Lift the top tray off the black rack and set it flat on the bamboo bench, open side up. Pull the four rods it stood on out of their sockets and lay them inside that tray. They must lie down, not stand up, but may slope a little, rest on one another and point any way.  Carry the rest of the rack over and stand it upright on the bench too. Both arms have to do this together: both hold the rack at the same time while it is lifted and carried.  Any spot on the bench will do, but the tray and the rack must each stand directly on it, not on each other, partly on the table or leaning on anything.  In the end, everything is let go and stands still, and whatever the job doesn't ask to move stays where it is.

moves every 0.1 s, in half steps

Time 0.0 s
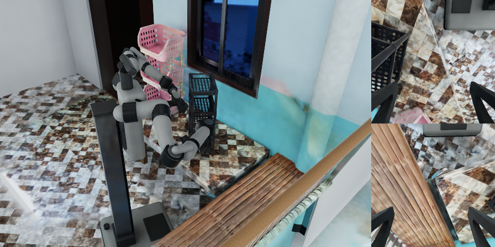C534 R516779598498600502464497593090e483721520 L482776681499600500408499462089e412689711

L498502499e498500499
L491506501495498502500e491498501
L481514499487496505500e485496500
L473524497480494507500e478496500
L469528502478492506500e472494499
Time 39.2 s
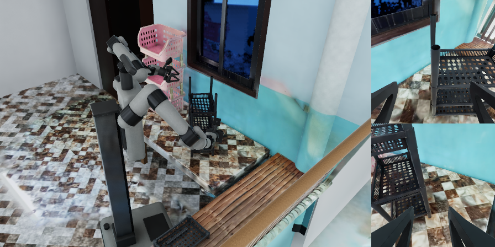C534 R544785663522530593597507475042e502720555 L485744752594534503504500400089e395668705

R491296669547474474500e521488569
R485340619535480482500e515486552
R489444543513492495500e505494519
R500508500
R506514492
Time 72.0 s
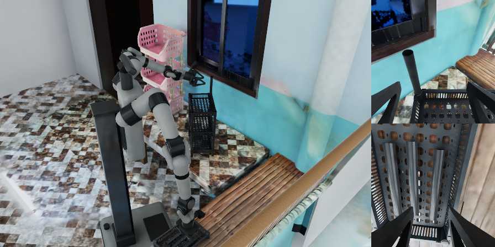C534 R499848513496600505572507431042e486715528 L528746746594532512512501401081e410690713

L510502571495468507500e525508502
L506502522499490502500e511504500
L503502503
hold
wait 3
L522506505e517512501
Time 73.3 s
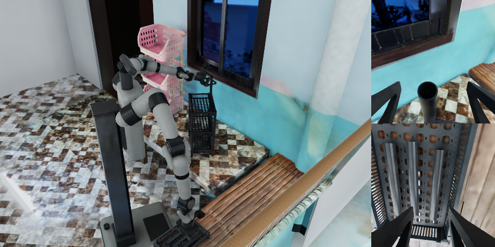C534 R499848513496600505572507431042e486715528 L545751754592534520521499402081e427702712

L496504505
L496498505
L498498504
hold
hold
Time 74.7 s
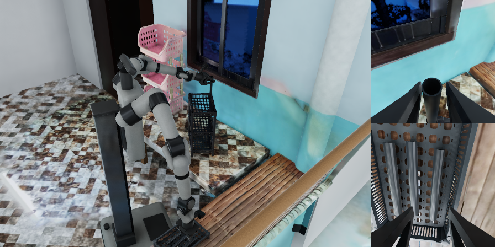C534 R499848513496600505572507431042e486715528 L544751755592534520521499402023e426702712

L500500500500500500470
L501500498500500500485
L501502498500500500485
L501502498500500500485
L501486498
L501470498
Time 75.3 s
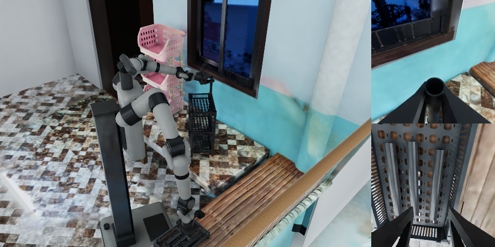C534 R499848513496600505572507431042e486715528 L544751755592534520521500402016e426701712

L499440502
L502418501
L501442503
L498476504
L497504501
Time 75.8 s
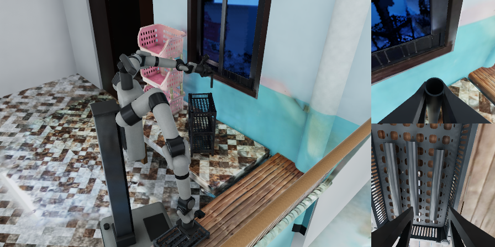C534 R499848513496600505572507431042e486715528 L545737755592533520521501402016e424695712

L498510499
L498506499
L498504499
hold
hold
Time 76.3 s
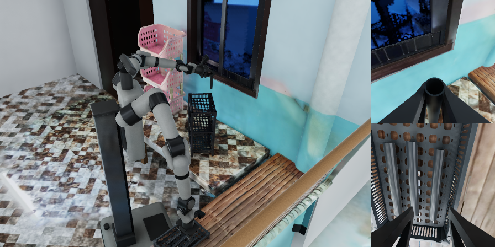C534 R499848513496600505572507431042e486715528 L544738755592533520521500402016e424696712

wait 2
L508502482498506499490e502502501
L528502432498526499490e504504500
L550504358498550499490e510510498
L554504295500572500490e513516499
L547502245500588500490e519522497
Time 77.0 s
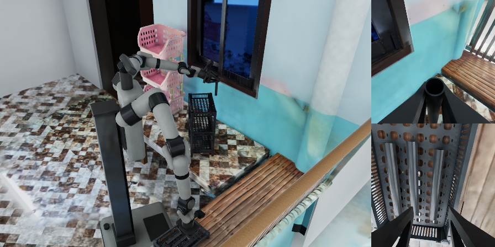C534 R499848513496600505572507431042e486715528 L552740724593534483482500402016e425697712

L520496227500594500490e521524496
L486490230503594499490e521522496
L456486250505592498490e519522495
L433488284505584498490e518522494
L429490332507570499490e515518495
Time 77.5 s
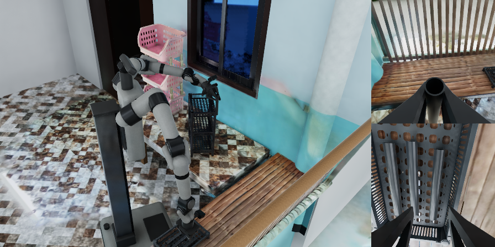C534 R499848513496600505572507431042e486715528 L543738661553536423417503444016e430703711

L437492381507554499490e512514496
L461494432505532498490e508510497
L487496475503512499490e503504499
L497498497
hold
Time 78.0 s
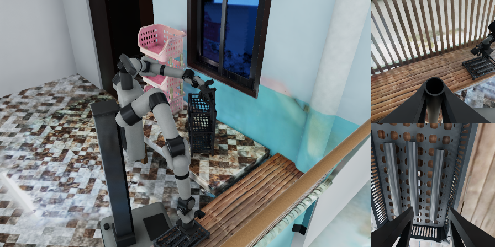C534 R499848513496600505572507431042e486715528 L536737648537537415408505461016e431704711

hold
hold
R520498536510498496500e502498501
R571488637539496488500e510492506
R642452770577488476500e522486515
R617454704557490478500e518488514
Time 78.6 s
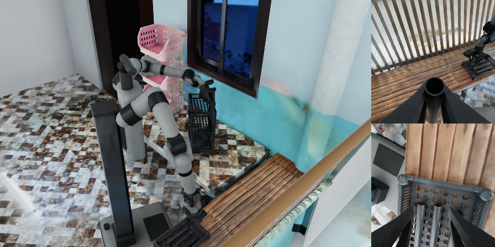C534 R515843544504593537577521440042e488713529 L536737648537538415408505462016e431704711

R628402752569480474500e523486518
R637308829598464467500e525476517
R614338742573474470500e520478515
R590280743574464463500e524476521
R536220738584448459500e519470517
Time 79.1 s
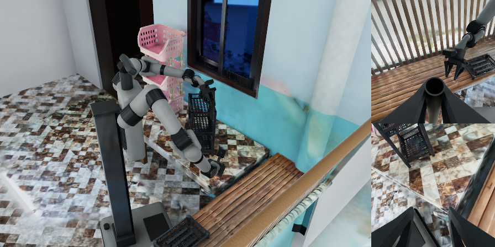C534 R538799609502545589595527484042e493709533 L536737648537538415408505462016e431704711

R533280672562464465500e516478513
R510280638554464464500e518476518
R467306597548458468500e511480511
R473324582541466469500e511482511
R495412539520488482500e506488507
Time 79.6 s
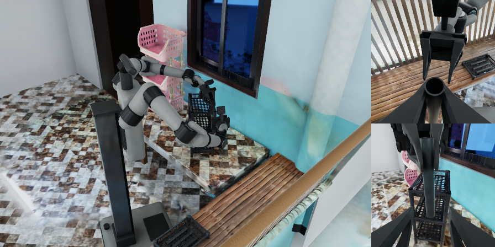C534 R538746642478504598598496522042e497703537 L536737648537538415408505462016e431704711

R497494503
R499516493
R504506495
R506502496
R506502496
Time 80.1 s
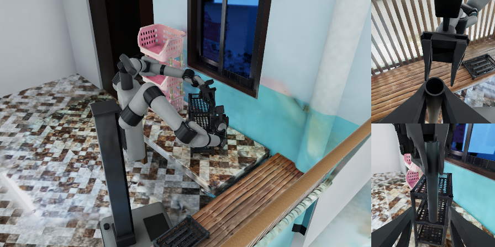C534 R537747642478503597597496522042e497703537 L536737648537538415408505462016e431704711

R504502495
hold
hold
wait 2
R495502528e507506514
R484504582e521518539
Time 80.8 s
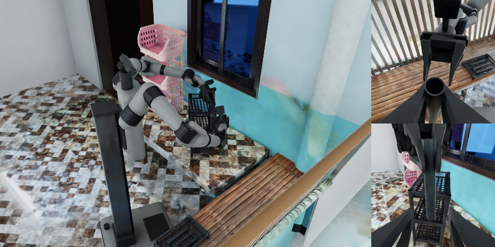C534 R538748644480504598598495520042e498703538 L536737648537538415408505462016e431704711

R473502601e525524549
R474494569501494503500e515514532
R489496521
hold
hold
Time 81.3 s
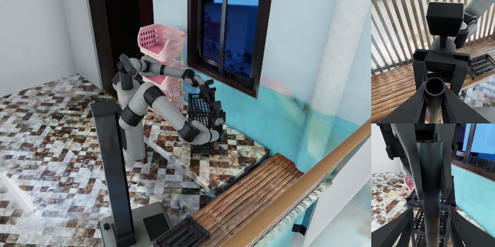C534 R534747655478503597597496522042e501706544 L536737648537538415408505462016e431704711

hold
hold
hold
hold
R500500500500500500460
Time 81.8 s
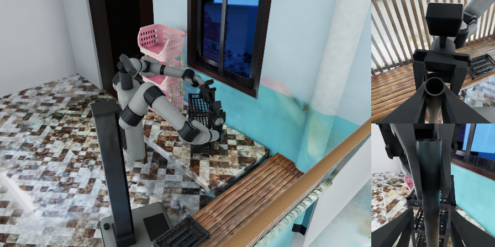C534 R534748655478504597597496522034e501706544 L536737648537538415408505462016e431704711

R500500500500500500460
R500500500500500500474
R500500500500500500485
R500500500500500500485
R499500502500500500485
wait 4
L502500501500500500540
L500500500500500500540
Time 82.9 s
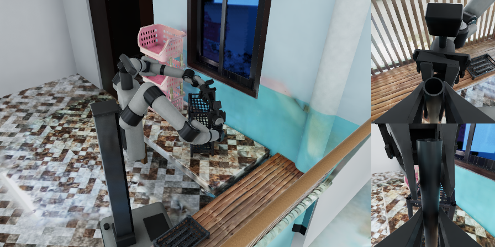C534 R534748655478504597597496522016e501706544 L536737648537538415408505462033e431704711

L501500498500500500540
L500500500500500500539
L500500500500500500525
L500500500500500500511
hold
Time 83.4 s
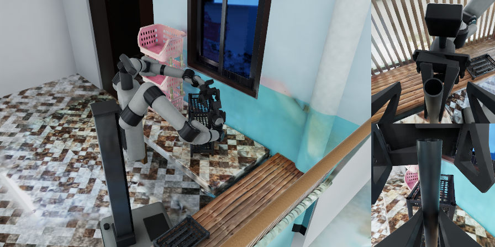C534 R534748655478504597597496522016e500706543 L536737648537538415408505462081e431704711

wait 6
R505522489494504504490e497500497
R513582458479518515490e491500485
R517666407454536528490e482498471
R510740335429550540490e472494458
R484778262413560544490e464490451
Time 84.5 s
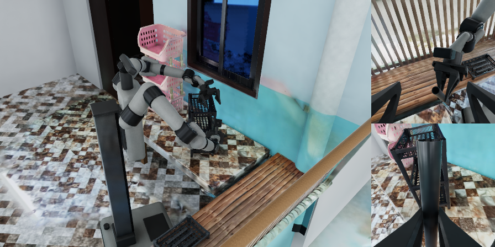C534 R535784633499538592598520492016e497705538 L536737648537538415408505462081e431704711

R484668335445538527490e476494469
R453654299440536525490e472490467
R408674215413546531490e464480461
R408632272435532527490e470486468
R387598244431530526490e466486467
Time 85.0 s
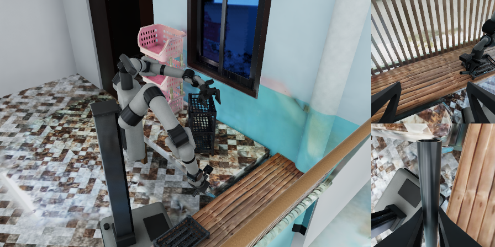C534 R516826573508587549581523446016e489702529 L536737648537538415408505462081e431704711

R368562223419530523490e467478469
R381542295443518522490e475484477
R378514303448516522490e472486478
R403492330449512514490e478484485
R399490361459508516490e482488486
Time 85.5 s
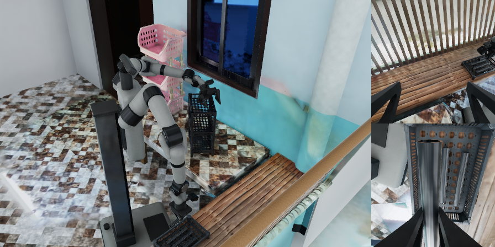C534 R486832522495600499569503428016e483698524 L536737648537538415408505462081e431704711

R445492430481506509490e489494491
R497498486
R511500505
R506500502
R506500502
R504500502
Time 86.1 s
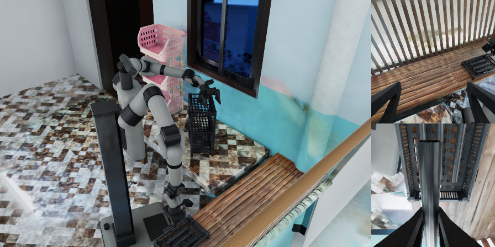C534 R482831516493600494567500426016e482697523 L536737648537538415408505462081e431704711

hold
hold
hold
R505508498e504508502
R519526491500498500490e511526509
R533550483497496501490e521550517
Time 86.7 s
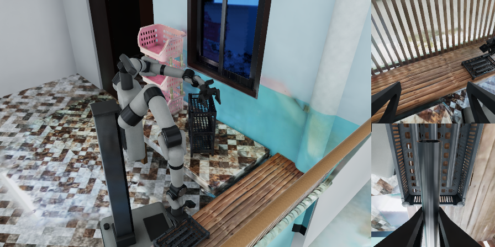C534 R487834514494600492568498427016e483701524 L536737648537538415408505462081e431704711

R534570486499494502490e524572525
R533584498e523586533
R524592505e517594537
R516590513503502503490e508594538
R501582518505504504490e501584535
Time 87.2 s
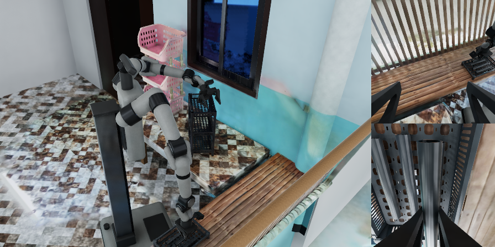C534 R497854513495600492569498427016e488720532 L536737648537538415408505462081e431704711

R489564515505504504490e495566528
R486540507e494542519
R490518504e497518507
R496506500
R496502498
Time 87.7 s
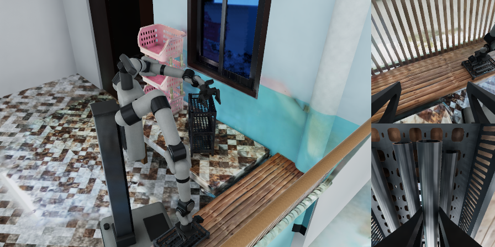C534 R496861515494600494567500426016e487729536 L536737648537538415408505462081e431704711

R495500496
R497500497
R496500498
R497500497
hold
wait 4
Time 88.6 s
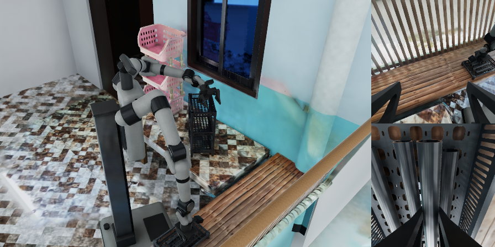C534 R496861515493600494567500426016e487729536 L536737648537538415408505462081e431704711

R500500500500500500540
R500500500500500500540
R500500500500500500535
R500500500500500500514
hold
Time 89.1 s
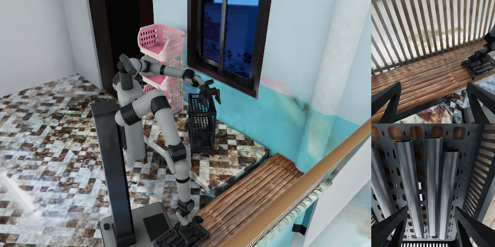C534 R496861515493600494567500426057e487728536 L536737648537538415408505462081e431704711

hold
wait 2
R500488500
R500476500
R499468502
R505466493
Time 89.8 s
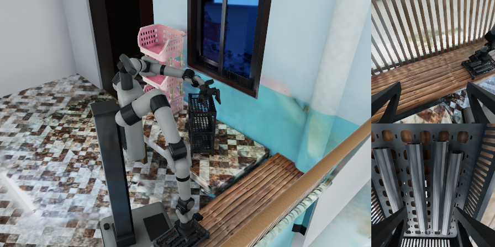C534 R495858516493600496568502427057e487724534 L536737648537538415408505462081e431704711

R503466493
R500468496
R500468496
R500466496
R500478496
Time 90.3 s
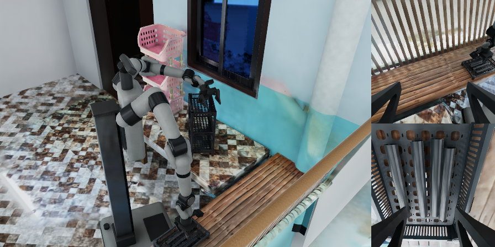C534 R496850516493600496568501427057e488717531 L536737648537538415408505462081e431704711

R500492496
R494498498
R494498498
R494500498
R494500498
R496500498
hold
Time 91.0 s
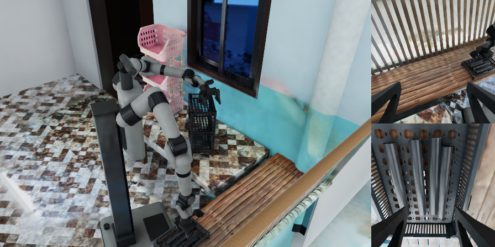C534 R496850516493600495568501426057e488716531 L536737648537538415408505462081e431705711

hold
hold
L507504516499494502500e497504501
L525514560502478505500e490510504
L541532625504454512500e477516508
L543554689505434519500e465520512
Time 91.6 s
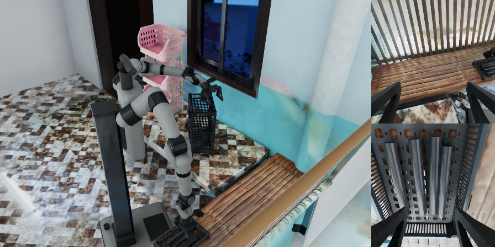C534 R496850516493600495568501426057e488716531 L543739664552541425417502444081e429707711

L523574739508422527500e455524514
L490584764510416532500e452524512
L452588768512416535500e450522512
L417588758512420535500e449518509
L393578728512428533500e454514507
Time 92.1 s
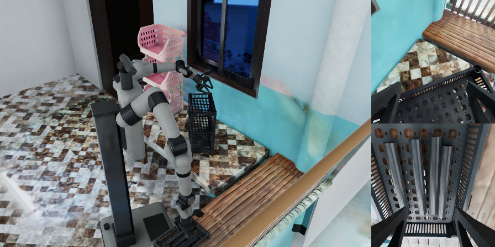C534 R496850516493600495568501426057e488716531 L535757730574564479477496403081e418712714

L387564685511438531500e459510505
L402544633507454525500e471506503
L436526575504474517500e482504501
L473512530501490507500e493500501
L492504508
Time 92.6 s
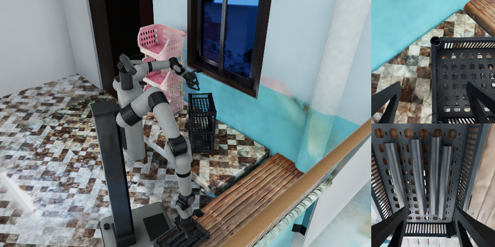C534 R496850516493600495568501426057e488716531 L518765754566575503505499400081e412713715

hold
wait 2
R504500510502498501500e501500503
R522502541509490499500e508500508
R547504591520480498500e513500516
R571504642532470496500e522502526
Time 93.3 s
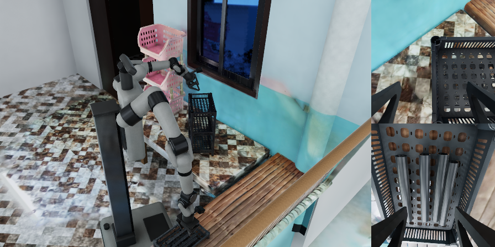C534 R500850524493600501574506433057e490716533 L518765754566575503506499400081e412713715

R588496690541462495500e529502536
R598480724547452496500e534498544
R596458745548440494500e537492552
R586436758548432494500e538488559
R572414766544424492500e540482566
